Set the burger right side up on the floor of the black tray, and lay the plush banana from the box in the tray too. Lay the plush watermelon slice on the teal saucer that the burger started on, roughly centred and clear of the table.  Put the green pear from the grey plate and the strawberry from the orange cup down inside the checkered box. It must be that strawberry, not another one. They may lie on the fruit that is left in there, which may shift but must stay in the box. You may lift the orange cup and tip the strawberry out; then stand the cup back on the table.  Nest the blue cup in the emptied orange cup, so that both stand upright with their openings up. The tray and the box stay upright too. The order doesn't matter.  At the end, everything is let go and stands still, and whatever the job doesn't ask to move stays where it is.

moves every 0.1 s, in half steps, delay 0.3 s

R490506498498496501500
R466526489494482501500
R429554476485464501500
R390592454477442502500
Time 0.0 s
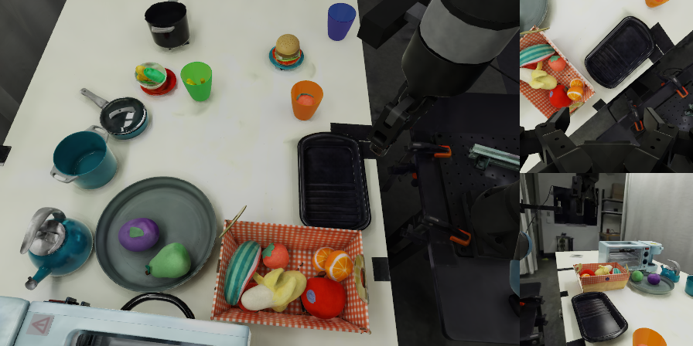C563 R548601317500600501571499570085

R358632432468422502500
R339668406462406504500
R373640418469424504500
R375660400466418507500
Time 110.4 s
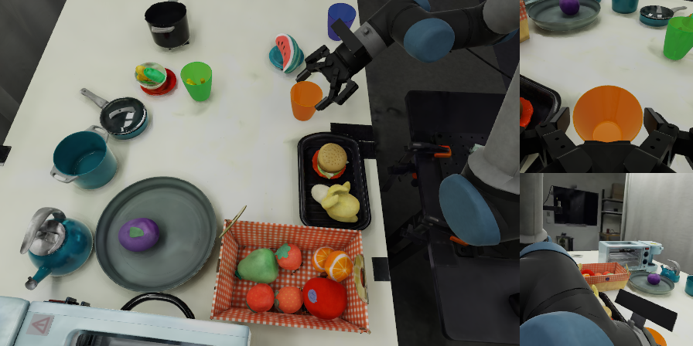C563 R530670389429560464456501590085

R517468512
R509482509
R506490508
R503494507
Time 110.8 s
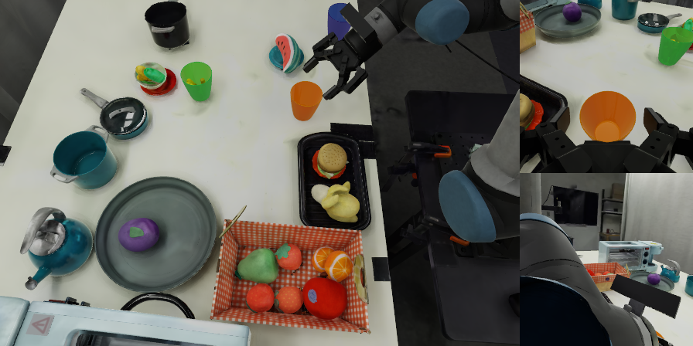C563 R533662391429560464455501590085

R503496507
R503498505
R502500504
hold
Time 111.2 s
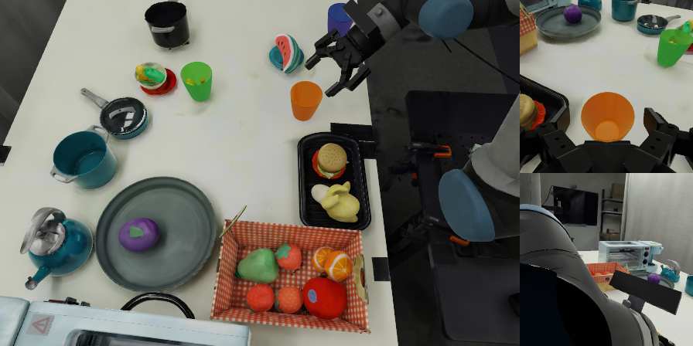C563 R534660391429560464456501590085

hold
hold
hold
R504502503506496495500
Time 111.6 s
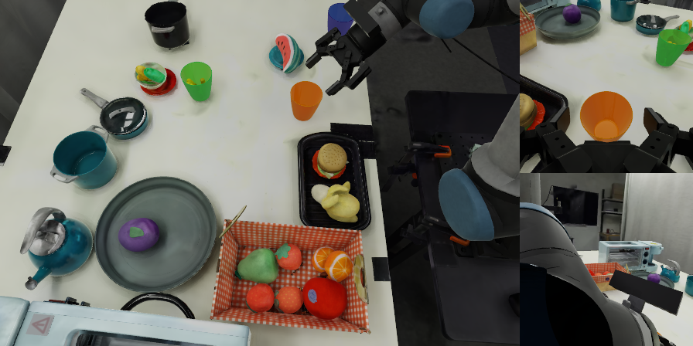C563 R534660392428560464456501590085

R506502504513492490500
R513504509525486482500
R517502512535480477500
R522502518542476471500
R527502525547472469500
R528502531547472469500
R530502535547472469500
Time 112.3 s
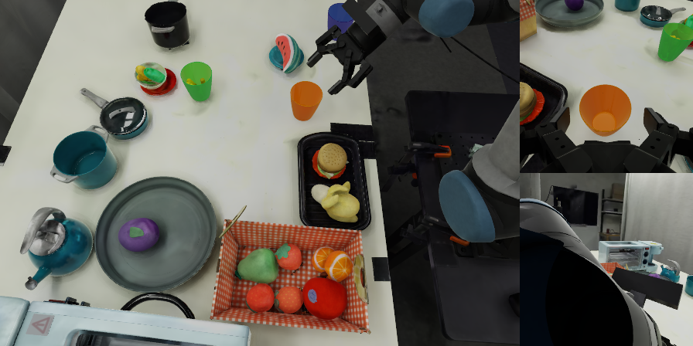C563 R536661393434567467451496587085

R524500533539476475500
R523500535537478476500
R523500535535480477500
R522500538534480478500
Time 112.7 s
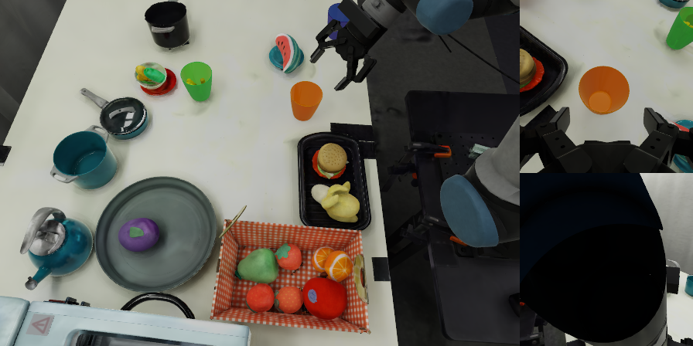C563 R540661396447581474441487580085

R523500540532480478500
R521500541532480478500
R522500543531482481500
R518500538527484483500
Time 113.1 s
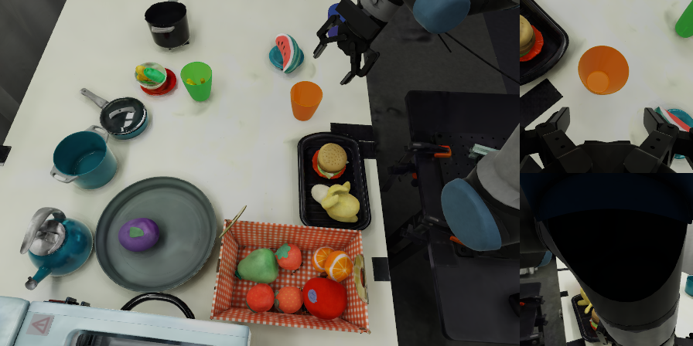C563 R543662400456588482434482573085

R518498538525484484500
R516498539525484484500
R517500541527484483500
R516502539525484484500
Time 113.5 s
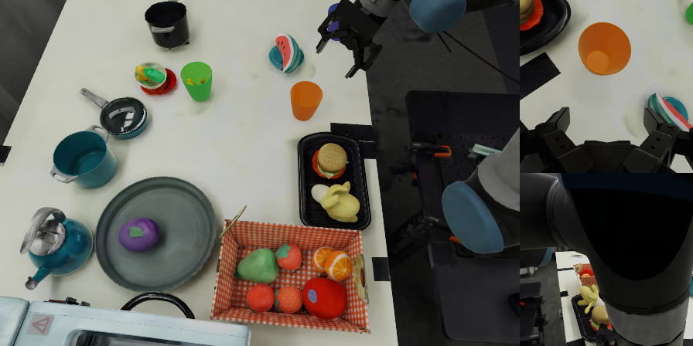C563 R546662405465593491427479565085

R517502541525486484500
R515502542524486484500
R516502543524486484500
R514502544523484483500
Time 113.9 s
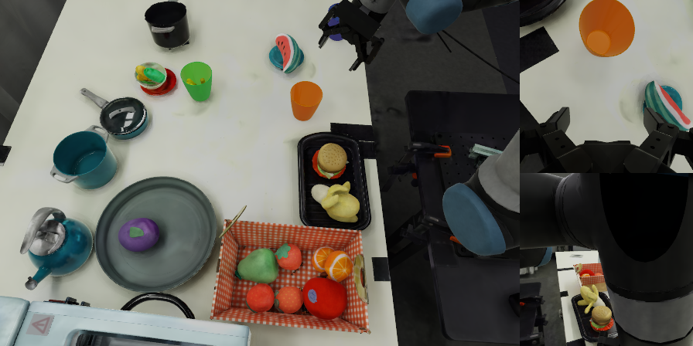C563 R548661411473596500421478557085

R512502534518488487500
R510504535518488487500
R510504535520488486500
R512504539522486485500
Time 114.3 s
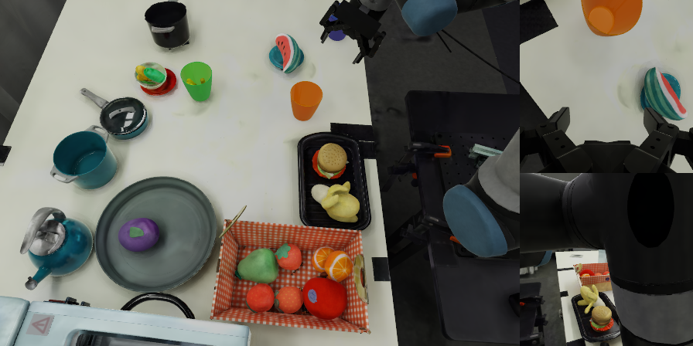C563 R551661416479597509416478550085

R513504542524486484500
R510502535518488487500
R508502536518488487500
R508502536518488487500
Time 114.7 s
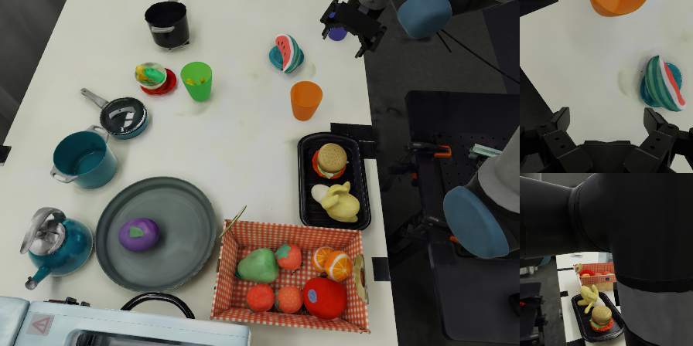C563 R552662421484597516413479544085

R508502540520486486500
R510504544522486485500
R507504539518488487500
R507504539520488486500
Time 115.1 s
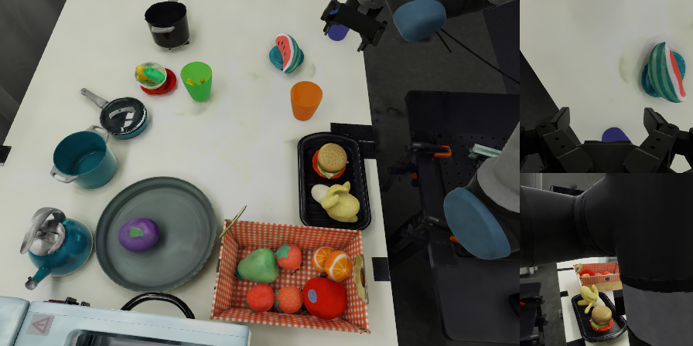C563 R554662425488597523410480539085

R505504539520488486500
R507502543522486485500
R506502546522486485500
R505502539518488487500
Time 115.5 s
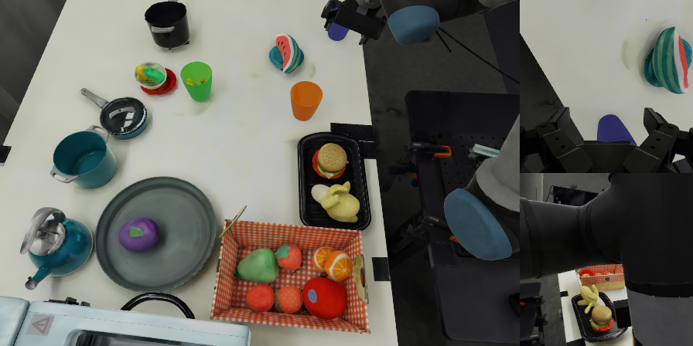C563 R556662431493595532407482532085

R505502539518488487500
R504504540518488487500
R504504540520488486500
R503504539520488486500
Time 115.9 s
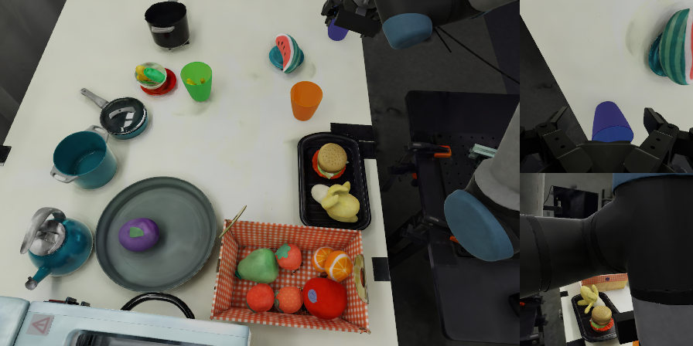C563 R557662437496592540404485526085

R502504537518488487500
R500504529515490489500
R499504527513490490500
R499502525511492490500
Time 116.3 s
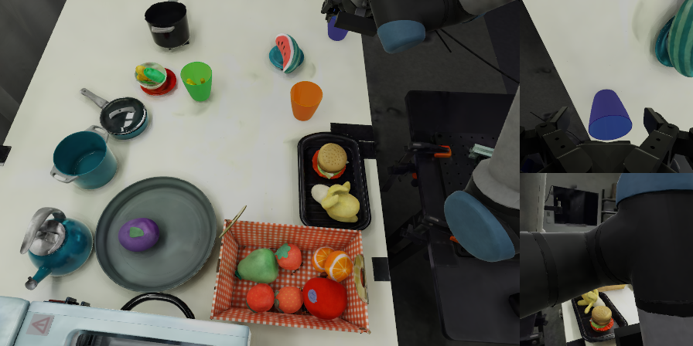C563 R558662442499588547403489520085

R498502523511492490500
R498502523512492492500
R499504521510492493500
R498504519510494493500
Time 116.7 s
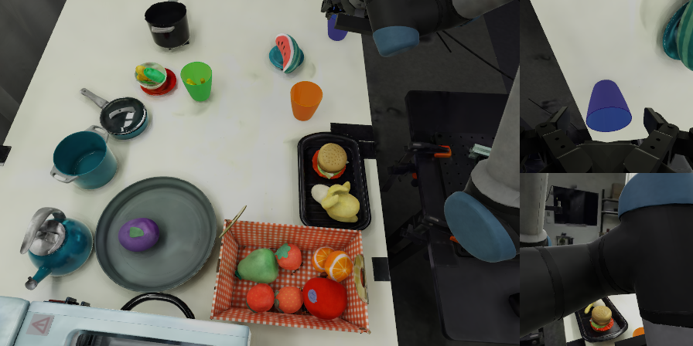C563 R558662445501586552402492516085

R497504517508494494500
R498504514508494494500
R497504512506494495500
R497504512506494495500
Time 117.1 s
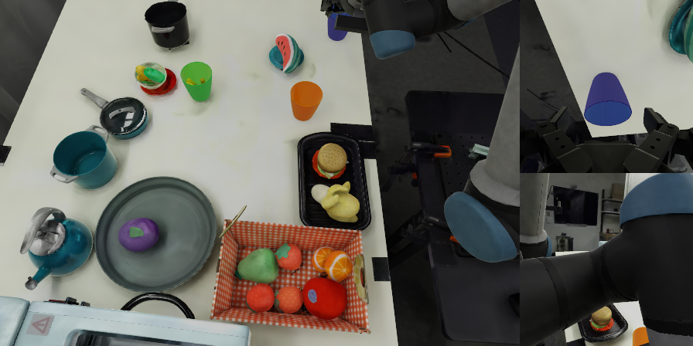C563 R559661448502583556401494513085

R496504511505496496500
R495504509505496496500
R497504508505496496500
R496504506503496496500
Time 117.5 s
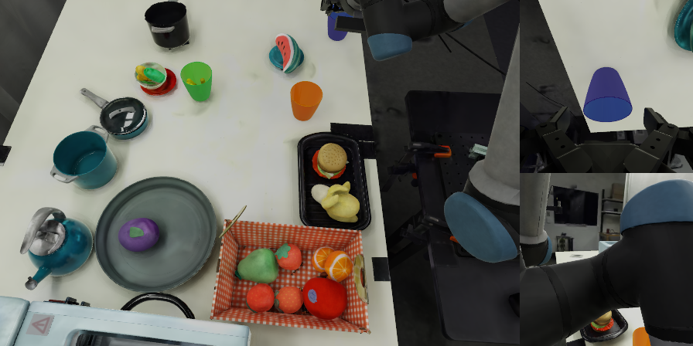C563 R559661451503581559401496511085

R496504506503496496500
R496504506
R496504506504498498500
R496504506504498498500
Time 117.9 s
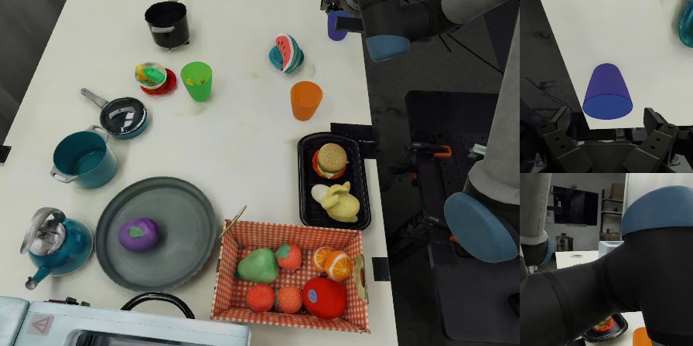C563 R559661452504579561400497509085

R496504506505498497500
R496504506505496496500
R496504506503496496500
R496504506503496496500
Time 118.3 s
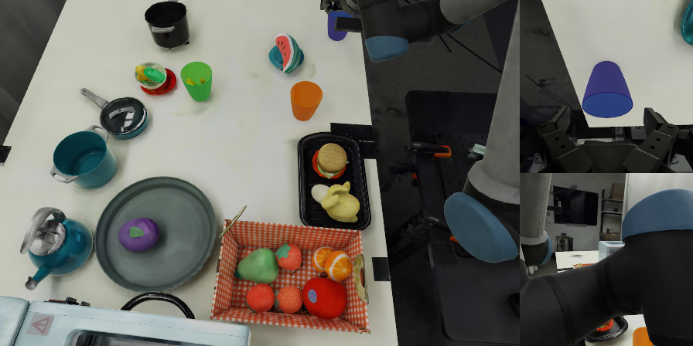C563 R559661453504578562400498509085

R495504504
R497504504
R496504502
R497504499
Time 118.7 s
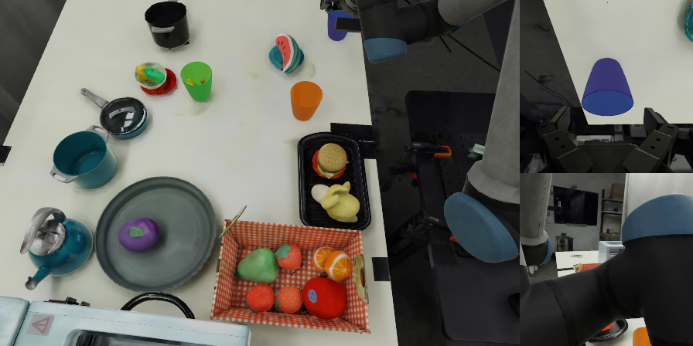C563 R559661454504577563400499508085

R497504499
R497504499
R497504499
R497504499
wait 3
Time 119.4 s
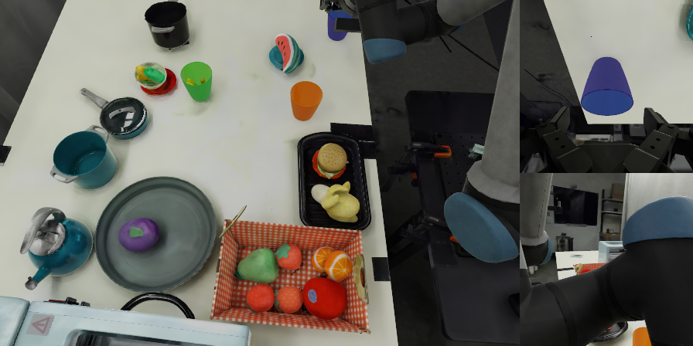C563 R559662455504577564400500507085

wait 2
R501506506
R502512514
R502518519
R504522522
R504522522
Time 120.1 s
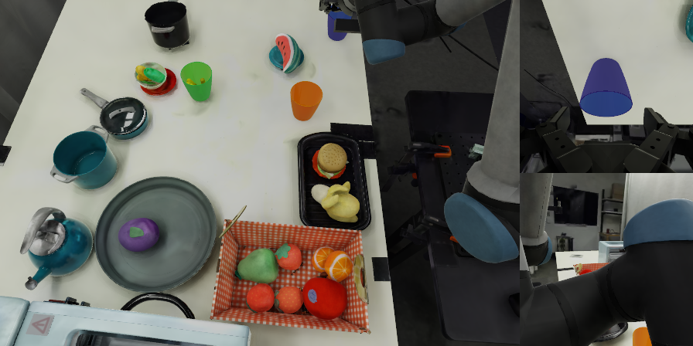C563 R559662455504577564400500507085

R506522522
R506522522
R505520520
R506518517
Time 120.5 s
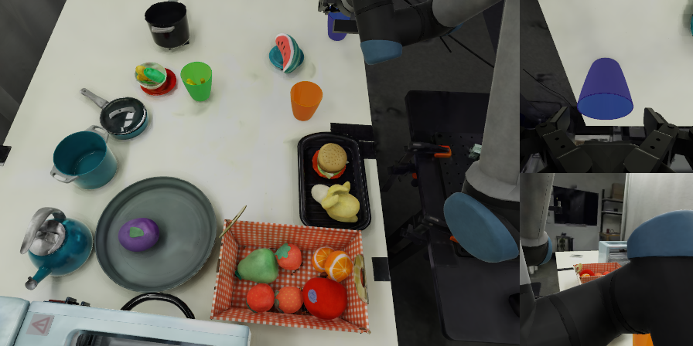C563 R558665457504577564400500506085

R506516517
R505514515
R504514514
R505512511
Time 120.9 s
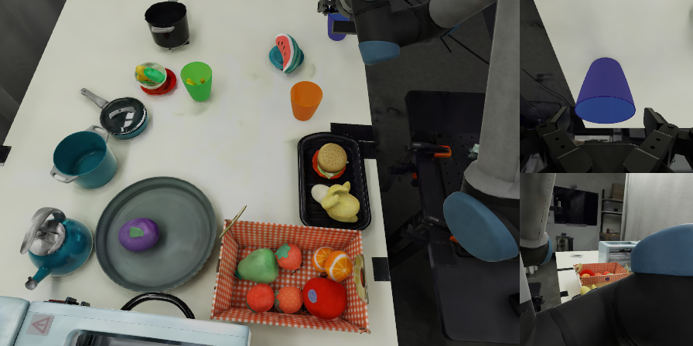C563 R559667459504577564400500506085

R505510511
R505510511
R504508509
R504508509
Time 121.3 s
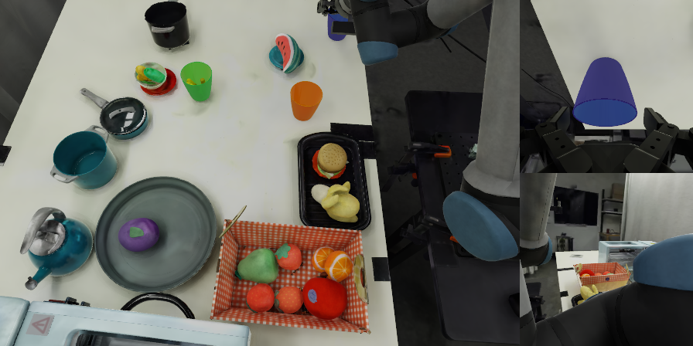C563 R559669460504577564400500506085

R504508509
R504508509
R506508508
R505508506
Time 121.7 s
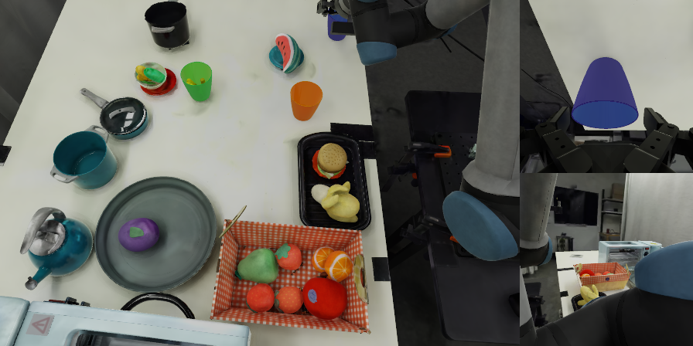C563 R559670461504577564400500506085

R505506506
R505506506
R503506507
R504506509
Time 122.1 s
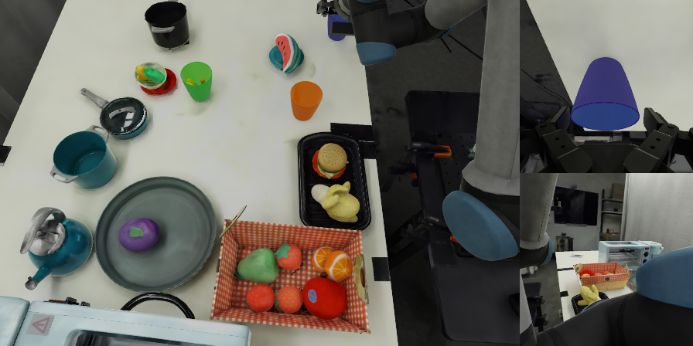C563 R559670462504577564400500506085

R504508509
R505506506
R505506506
R504504505
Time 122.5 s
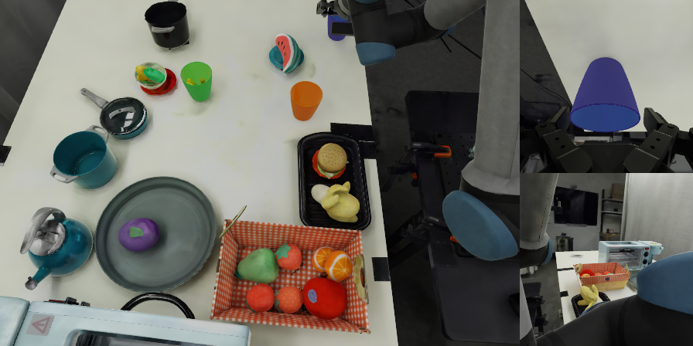C563 R559671462504577564400500506085

R504502505
R504502503
R504500503
R504500503
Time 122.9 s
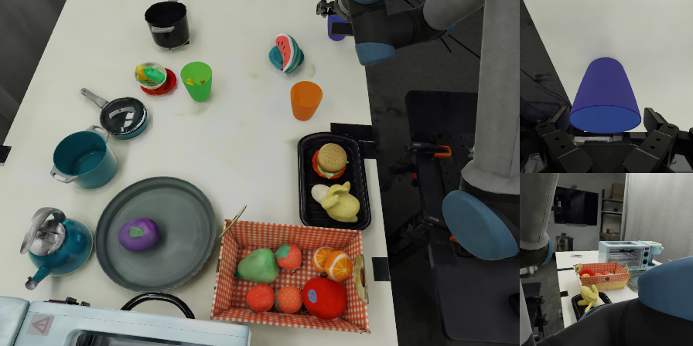C563 R559672463504577564400500506085

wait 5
R499502498500500500460
R499500498500500500460
R499500498502500499460
hold
R499500498500500500460
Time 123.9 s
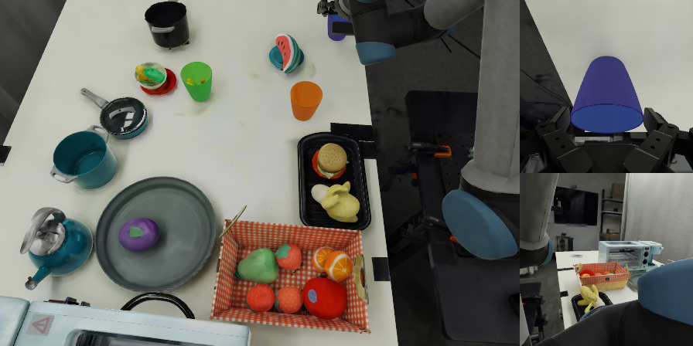C563 R559672463504577564400500507085

R499502498500500500460
R499502498500500500460
hold
hold
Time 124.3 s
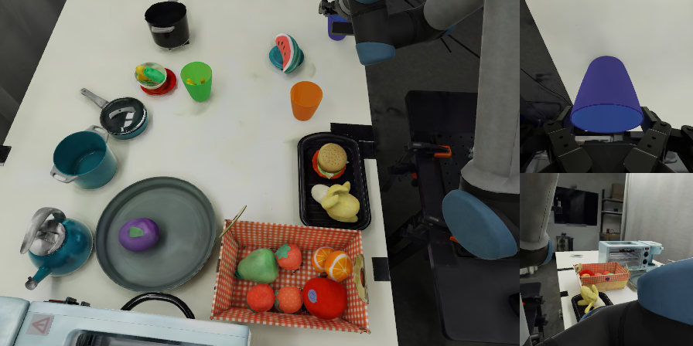C563 R560672464504577564400500507074

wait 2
R499482498
R499462498
R495434485500496500490
R489408472500494500490
R485408463500492500490
R481416456500490500490
R486438465500492500490
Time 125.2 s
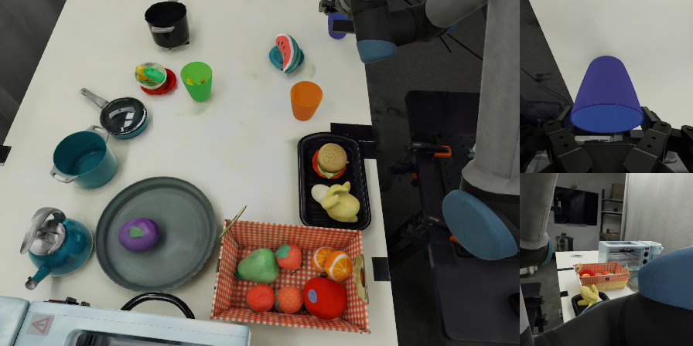C563 R559670463504577564400500507074

R489458476
R494474487
R496484495
R497488499
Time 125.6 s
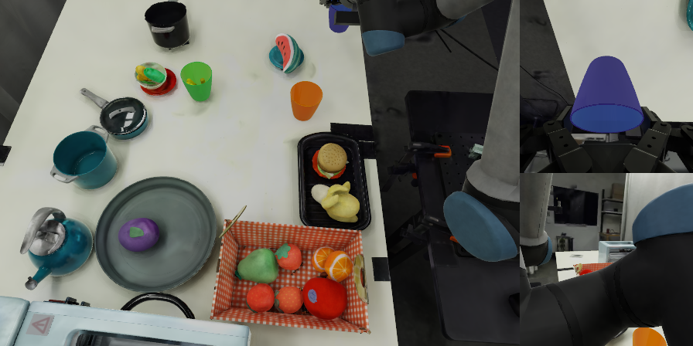C563 R557659458502577564400500503074

R498490501
R498492501
R500494500
hold
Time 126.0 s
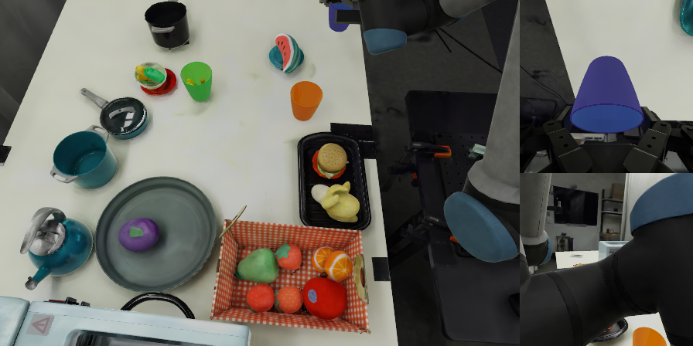C563 R557658457502577564400500502074

hold
hold
hold
hold
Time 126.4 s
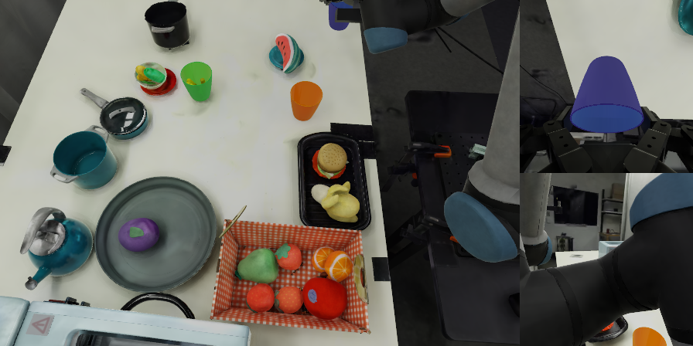C563 R557657457501577564400500502074

R475492465500492500490
R415468372500472500490
R356444250500446500490
R366446267500450500490
R399458313500460500490
R398456254500450500490
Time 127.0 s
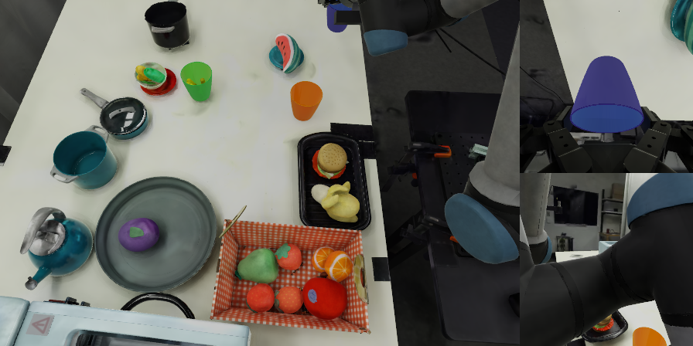C563 R555656454500577564400500500074

R428468310501462502490
R425466250501450502490
R446474306501460502490
R459480318500462500490
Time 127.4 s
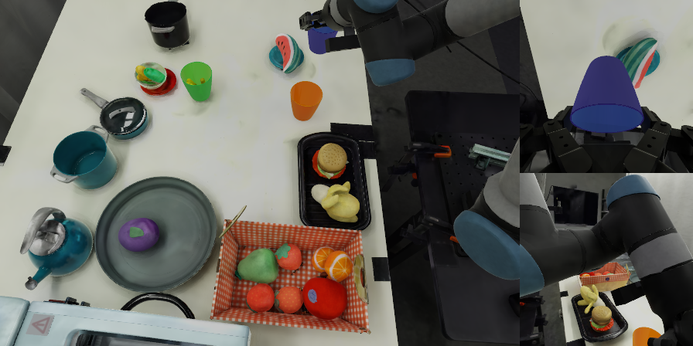C563 R538649424486577562403500478074

R474486375500474500490
R486492418500484500490
R492494455500490500490
R496498478
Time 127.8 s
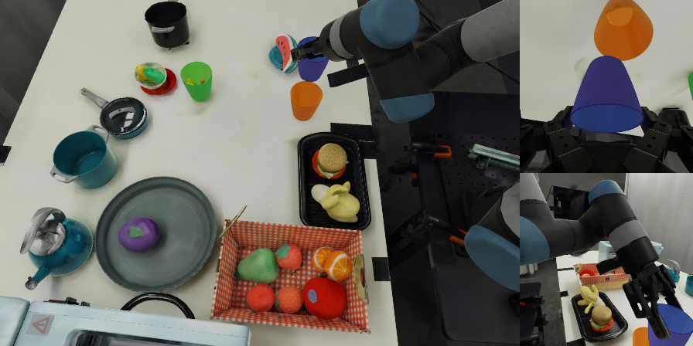C563 R531646399475577559408500461074

R498498490
R498500496
R499500498
hold
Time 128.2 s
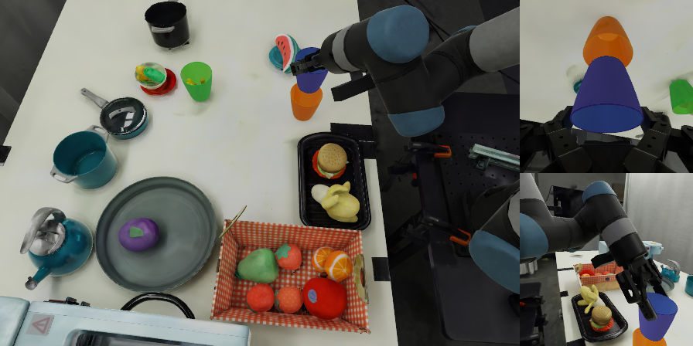C563 R530645392472577557410500456074

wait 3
R501512502
R501524502
R501536502
R501534502
R501538502
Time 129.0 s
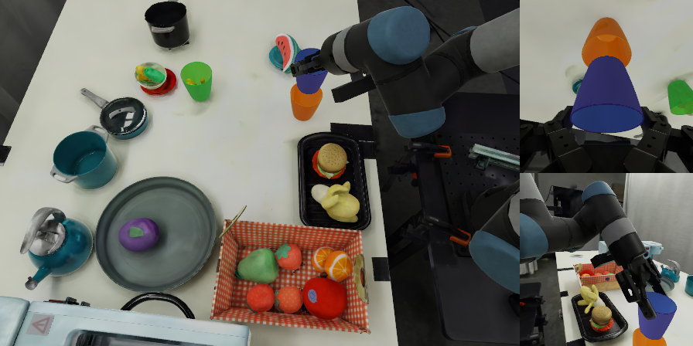C563 R529645391471577557411500455074

R501540502
R501544502
R501544502
R501544502
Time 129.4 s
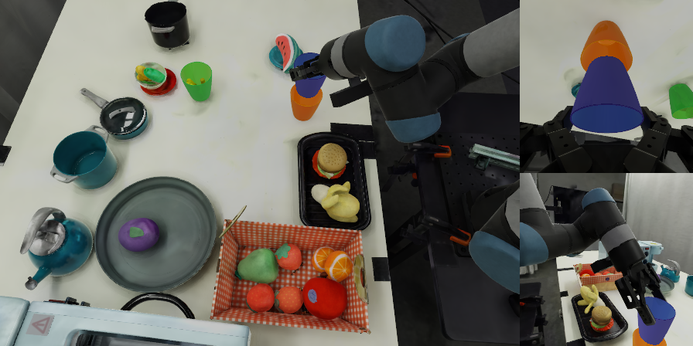C563 R529649391471577557411500455074

R501534502
R501532502
R503528501
R503528501
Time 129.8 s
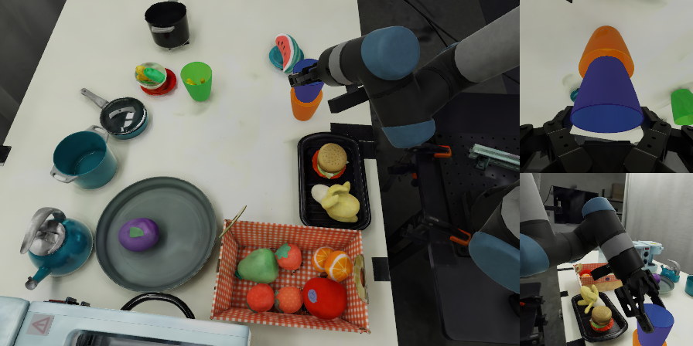C563 R529653391471577557411500455074

R503528501
R503528501
R503526501
R503524501
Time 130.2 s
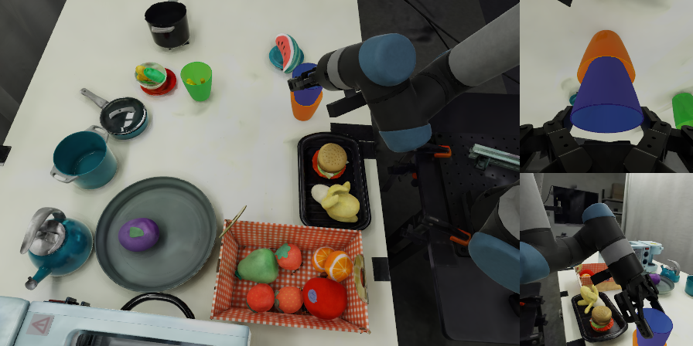C563 R529657391471577557411500455074

R503522501
R503518501
R503516501
R503514501
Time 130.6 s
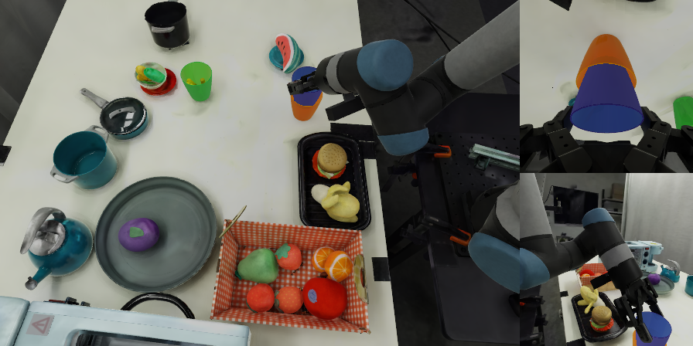C563 R529659391471577557411500455074

R503514501
R503514501
R501514502
R501514502
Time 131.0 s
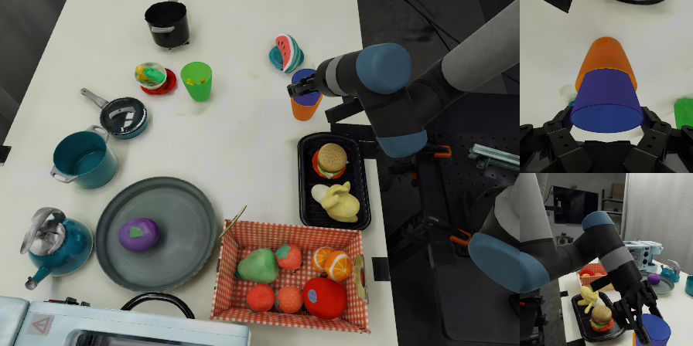C563 R529661391471577557411500455074

R501514502
R503512501
R501512502
R503512501
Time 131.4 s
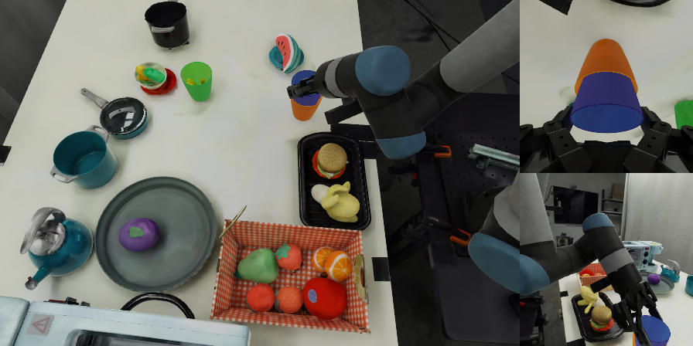C563 R529662391471577557411500455074

R503512501
R503512501
R503512501
R503512501
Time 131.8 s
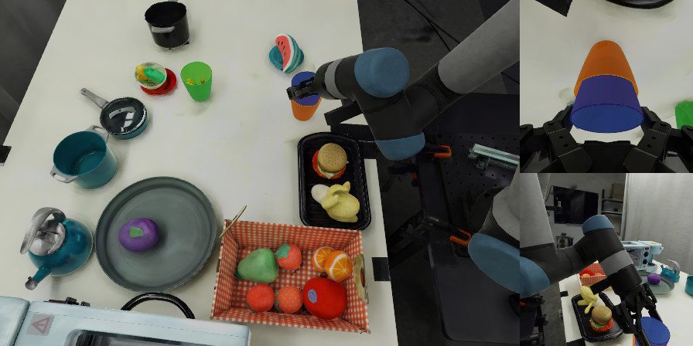C563 R529663391471577557411500455074

R501510502
R501508502
R501506502
R501504502
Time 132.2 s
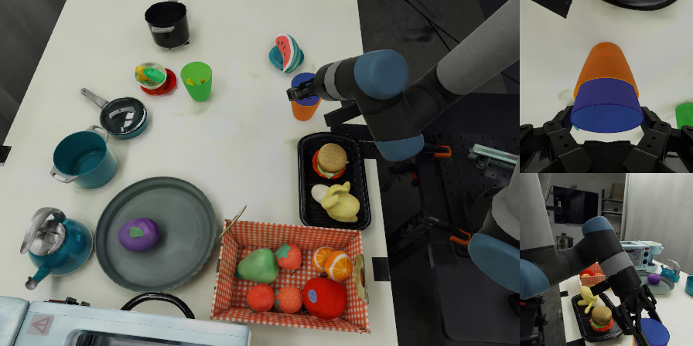C563 R529664391471577557411500455074

R501504502
hold
hold
hold
hold
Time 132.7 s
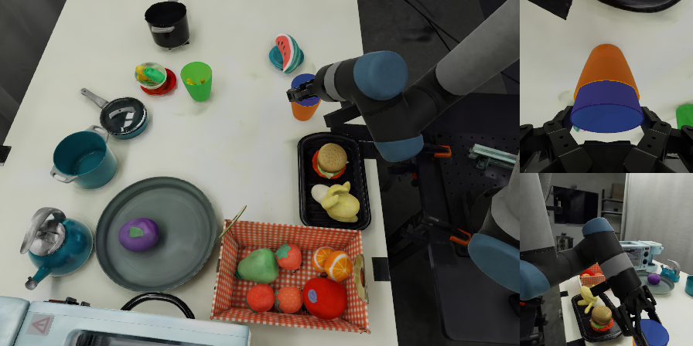C563 R529665391471577557411500455074

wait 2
R501498502500502500514
R501498502500502500511
R502498499500500500511
R502500499500500500511
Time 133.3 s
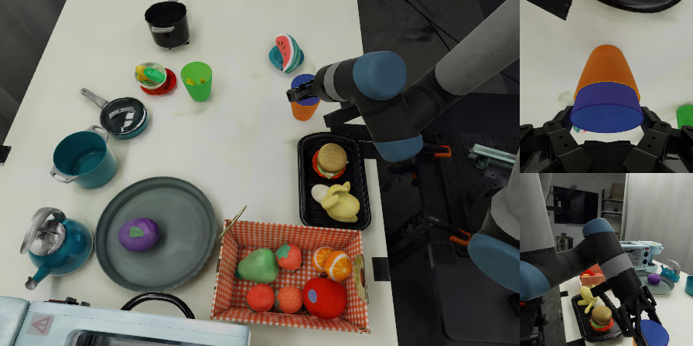C563 R529666391471577557411500455074

R499500498500500500510
R499500498
hold
hold
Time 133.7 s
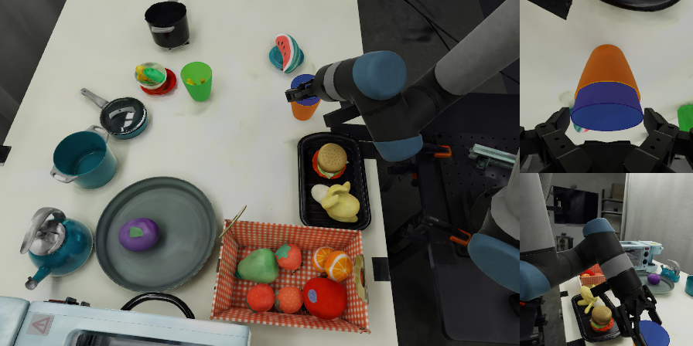C563 R529665392472577557410500456085

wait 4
R504480494
R507462488
R513428476
R518400467
R521382459
R523370456
R522384461
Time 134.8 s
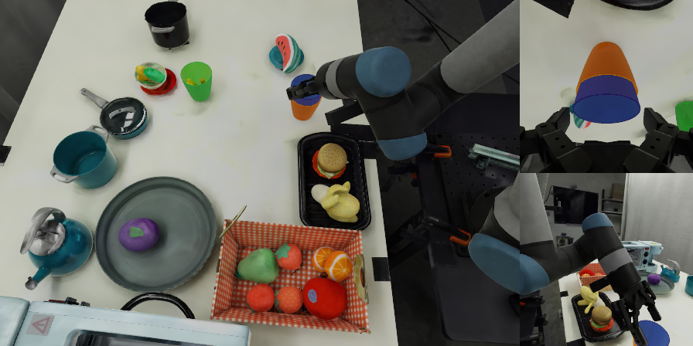C563 R530661390472577557410500456085

R519400465
R513432476
R508458485
R505478491
